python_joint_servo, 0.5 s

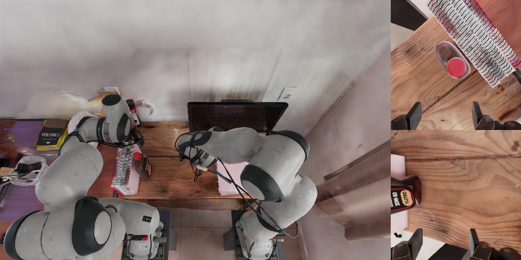R joints 31 6 15 -148 73 161 -24, 329 70 220, 0 46 -89, 0 -89 -46, 61. L joints -11 -29 17 -153 10 125 -142, 371 322 372, 0 0 -100, 64 77 0, 66. Camera -120 7 1327, 51 1 -86, 0 -100 -1
right.servo_j([0.537, 0.103, 0.255, -2.591, 1.266, 2.813, -0.419])
right.gripper.move(0.061)
left.servo_j([-0.185, -0.507, 0.302, -2.677, 0.175, 2.186, -2.486])
left.gripper.move(0.066)

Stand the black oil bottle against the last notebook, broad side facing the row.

finish()
